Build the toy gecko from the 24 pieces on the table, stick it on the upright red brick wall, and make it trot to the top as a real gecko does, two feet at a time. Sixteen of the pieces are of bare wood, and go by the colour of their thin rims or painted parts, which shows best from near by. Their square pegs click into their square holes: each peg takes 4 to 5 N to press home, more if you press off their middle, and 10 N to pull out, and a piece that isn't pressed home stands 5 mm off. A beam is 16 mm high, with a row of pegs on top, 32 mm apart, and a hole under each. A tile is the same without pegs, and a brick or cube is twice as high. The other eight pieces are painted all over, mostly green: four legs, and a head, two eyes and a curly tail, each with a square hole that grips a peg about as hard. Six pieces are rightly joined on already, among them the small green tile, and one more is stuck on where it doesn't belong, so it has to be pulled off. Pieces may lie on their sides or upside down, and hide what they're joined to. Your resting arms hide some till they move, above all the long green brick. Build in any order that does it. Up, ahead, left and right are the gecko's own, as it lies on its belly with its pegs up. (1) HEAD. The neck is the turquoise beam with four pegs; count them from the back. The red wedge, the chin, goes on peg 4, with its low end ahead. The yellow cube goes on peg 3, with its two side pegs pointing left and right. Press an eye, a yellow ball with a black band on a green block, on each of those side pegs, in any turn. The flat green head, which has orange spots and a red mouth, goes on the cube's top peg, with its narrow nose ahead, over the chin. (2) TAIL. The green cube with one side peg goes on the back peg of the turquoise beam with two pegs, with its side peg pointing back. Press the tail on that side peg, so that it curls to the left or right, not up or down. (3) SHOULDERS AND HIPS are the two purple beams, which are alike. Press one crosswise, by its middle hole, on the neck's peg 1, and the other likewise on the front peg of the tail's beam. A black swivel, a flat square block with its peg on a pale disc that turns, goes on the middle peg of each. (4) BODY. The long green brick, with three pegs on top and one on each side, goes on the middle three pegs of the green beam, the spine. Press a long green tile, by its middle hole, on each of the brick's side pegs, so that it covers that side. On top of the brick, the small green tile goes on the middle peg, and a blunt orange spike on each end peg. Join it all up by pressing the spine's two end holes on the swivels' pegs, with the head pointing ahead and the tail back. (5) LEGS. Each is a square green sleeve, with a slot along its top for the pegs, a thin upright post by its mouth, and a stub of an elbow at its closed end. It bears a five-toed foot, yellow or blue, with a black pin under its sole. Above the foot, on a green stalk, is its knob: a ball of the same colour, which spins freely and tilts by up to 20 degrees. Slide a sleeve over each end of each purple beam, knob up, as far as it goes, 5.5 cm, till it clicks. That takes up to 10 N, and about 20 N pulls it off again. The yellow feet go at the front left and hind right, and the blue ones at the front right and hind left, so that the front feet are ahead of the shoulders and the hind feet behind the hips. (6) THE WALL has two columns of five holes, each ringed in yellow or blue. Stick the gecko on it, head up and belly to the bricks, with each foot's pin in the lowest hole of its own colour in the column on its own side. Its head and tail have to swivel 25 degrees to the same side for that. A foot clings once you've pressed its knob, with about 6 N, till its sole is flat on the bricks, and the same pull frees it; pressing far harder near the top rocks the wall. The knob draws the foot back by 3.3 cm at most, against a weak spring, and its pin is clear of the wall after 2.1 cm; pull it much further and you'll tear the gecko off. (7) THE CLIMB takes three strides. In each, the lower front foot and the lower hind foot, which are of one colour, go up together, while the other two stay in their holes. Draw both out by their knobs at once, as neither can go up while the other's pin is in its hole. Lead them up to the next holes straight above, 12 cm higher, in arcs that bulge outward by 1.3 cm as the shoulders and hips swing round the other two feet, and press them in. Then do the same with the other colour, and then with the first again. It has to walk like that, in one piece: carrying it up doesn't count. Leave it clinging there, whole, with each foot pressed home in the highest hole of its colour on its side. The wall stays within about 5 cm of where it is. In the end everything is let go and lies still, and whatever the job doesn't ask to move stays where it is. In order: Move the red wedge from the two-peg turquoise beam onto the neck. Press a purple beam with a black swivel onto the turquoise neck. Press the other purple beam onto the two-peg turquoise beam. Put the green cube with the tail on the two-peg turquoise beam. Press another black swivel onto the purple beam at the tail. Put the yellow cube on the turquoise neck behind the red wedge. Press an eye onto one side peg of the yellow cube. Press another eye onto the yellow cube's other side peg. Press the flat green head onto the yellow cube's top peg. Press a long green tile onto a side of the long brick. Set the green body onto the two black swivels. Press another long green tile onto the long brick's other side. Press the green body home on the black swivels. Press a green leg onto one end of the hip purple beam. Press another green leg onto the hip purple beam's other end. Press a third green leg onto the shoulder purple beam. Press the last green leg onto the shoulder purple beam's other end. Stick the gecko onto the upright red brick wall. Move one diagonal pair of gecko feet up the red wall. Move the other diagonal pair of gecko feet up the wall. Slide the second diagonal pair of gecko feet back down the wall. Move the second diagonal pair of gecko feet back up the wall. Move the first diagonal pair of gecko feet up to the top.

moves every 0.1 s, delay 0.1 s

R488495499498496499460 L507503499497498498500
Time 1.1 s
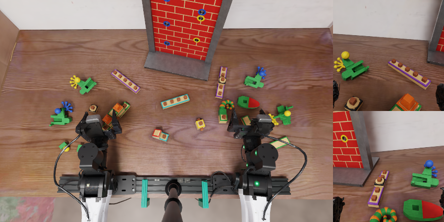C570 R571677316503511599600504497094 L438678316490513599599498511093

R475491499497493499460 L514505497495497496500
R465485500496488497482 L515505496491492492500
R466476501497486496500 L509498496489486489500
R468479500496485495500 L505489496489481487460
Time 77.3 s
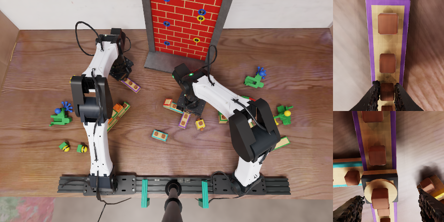C570 R523707325500600494592497462053 L450713368499600501563500578013

R497474509505501502500 L500501498
R497474510506500503500 L500501498
R497477509506500502500 L500501498
R497480509505500502500 L500501498
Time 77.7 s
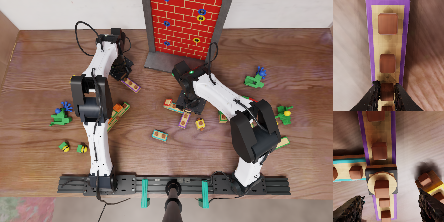C570 R522705325501600494592497462053 L450713368499600501563500578013

R497482509505501502500 L500501498
R498483509505500502500 L500502498
R498484508505500502500 L500502498
R497484508505500502500 L500502498
R497484508505500502500 L500502498
R498484508505501502500 L500502498
R498484508505501502500 L500502498
R498484508505500502500 L500502498
R498484508505500502500 L500502498
R498484508505500502500 L500502498
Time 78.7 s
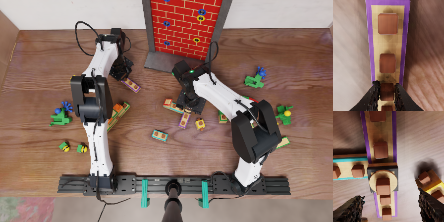C570 R522704325500600494592497462053 L450713368499600501563500578013

R498484508505500502500
R498484508505500502500
R498486507504500502500
R498488506504500501500
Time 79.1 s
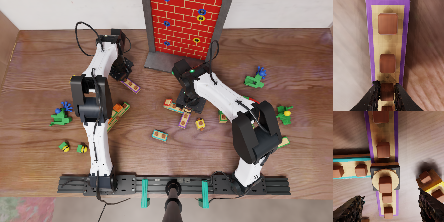C570 R522703326500600495592499462053 L450713368499600500563500578013

R498489505503500501500
R499489505503500501500
R499489506503501501500
R499490506503500501500
R499490506504500501500
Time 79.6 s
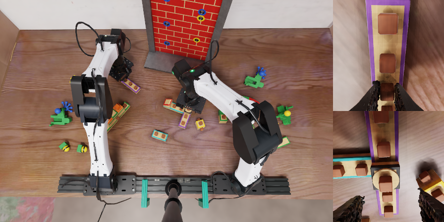C570 R522702326500600495592499462053 L450713367499600500563500578013

R499490505503500501500
R499490505503500501500
R499490505503500501500
R499490505503500501500
R499490505503500501500
R499490505503500501500
R499490505503500501500
R499491505503500501500
R499494503
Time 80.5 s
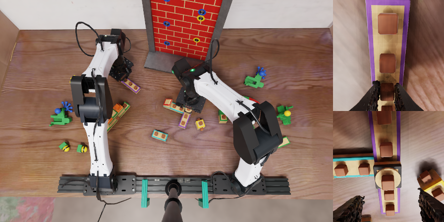C570 R522701327499600497592500462053 L450713367499600500563500578013

R500497502
hold
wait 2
R513497499502498499500 L500485500
R525493498503496499500 L500470500
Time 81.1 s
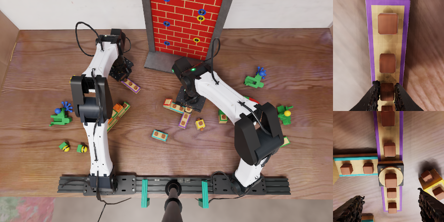C570 R521699327498600498593501462053 L450713367499600500563500578013

R527494496502495499500 L500468503
R535497494502493497500 L504467503505506500490
R539501490501490496500 L507470493504512500490
R538502491501490496500 L508476488502513500490
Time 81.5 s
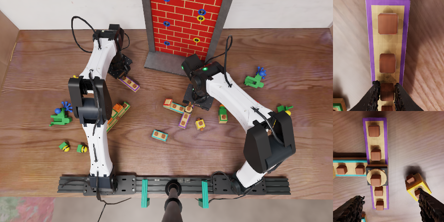C570 R529694327497600504594504466053 L450705366499600500564500577013

R539498493502489497500 L511482478500516500490
R540498492502488497500 L517489471498519500490
R537500492501489497500 L517494472497519500490
R523504493500491497500 L519493472499520500490
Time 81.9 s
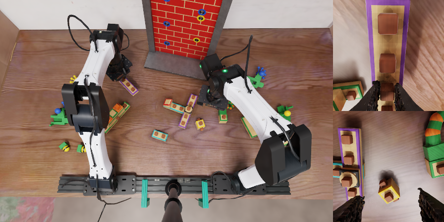C570 R543690326498600509596504474053 L452697357499600501576500565013

R511509493498493498500 L520493468500521500490
R505512493497495498500 L518495471499518500490
R504512494497498498500 L520494471500519500490
R504511495497499499500 L520497468499519500490
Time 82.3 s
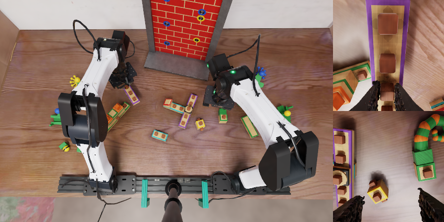C570 R545689326499599510598503479053 L457694348500600502586499550013

R504511495497499499500 L519499469498518500490
R504511495497499499500 L520498469499519500490
R504511495497500499500 L520499467499519500490
R504511494497500499500 L519500468499518500490
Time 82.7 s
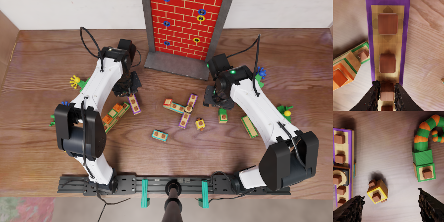C570 R545689326499599510598503480053 L463693336499600501594500534013

R504511495497500499500 L520500469499518500490
R504511495497500499500 L520502467499519500490
R504511494497500499500 L519503469498517500490
R504511495497500499500 L519503468499518500490
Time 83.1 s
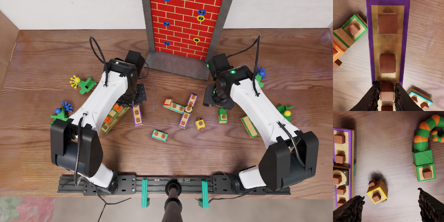C570 R545689326499599510598503480053 L468691325500600502599500516013

R504511495497500499500 L521505466499519500490
R504511495497500499500 L518505471498517500490
R504511494497500499500 L519506471498518500490
R504511494497500499500 L521509468498520500490
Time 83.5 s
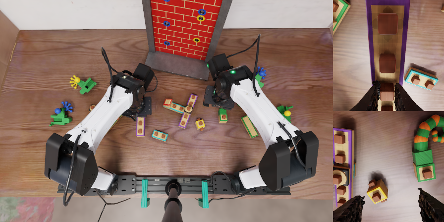C570 R545689326499599510598503480053 L473692316500600503600500500013

R503509495 L518508473498517500490
R502508497 L517510477498517500490
R502508497 L517513479498517500490
R502506497 L515513480498516501490
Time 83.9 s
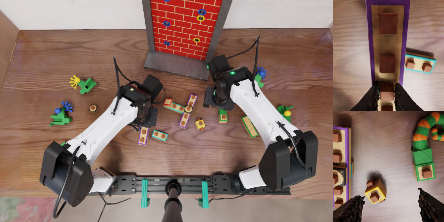C570 R545691325499600509598502480053 L479694307501600503598499480013

R502505498 L513515486498512501490
R502505498 L511516492498508501490
R502505498 L509517493497507501490
R502505498 L507517494497506502490
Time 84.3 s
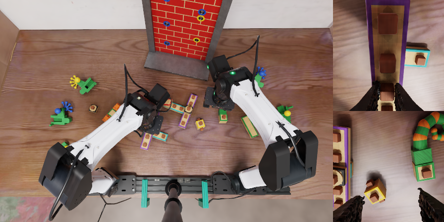C570 R545691325499600509598502480053 L483697304502600504596499471013

R502505498 L506517495496504502490
R501505498 L506517495496503502490
R500504498 L505518496496502502490
R500503499 L505519495496502503490
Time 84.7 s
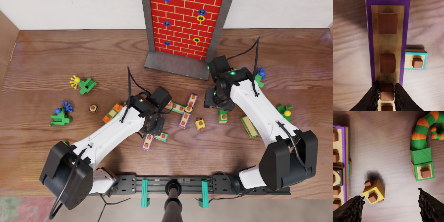C570 R546691325500600508598502480053 L484699304503600505595499468013

R500502500 L505518495495501503490
L503515495495501503490
L502513495496500503490
L502511495496501502490
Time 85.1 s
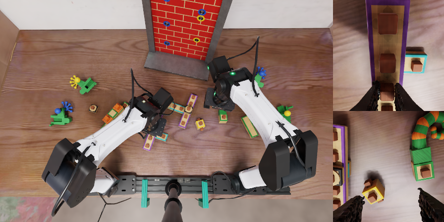C570 R546691325500600508598502480053 L485701304503600505594499467013

L502511495496500502490
L502510496496500502490
L502510496496500502490
L502509496496500502490
L502509496496500502490
L502509496496500502490
L502509496496500502490
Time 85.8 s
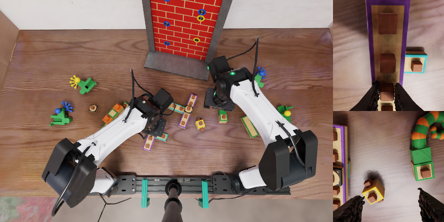C570 R546692325500600508598502480053 L485701304503600505594499467013

L502509496496500502490
L502508497497500502490
L502505498
L501502499
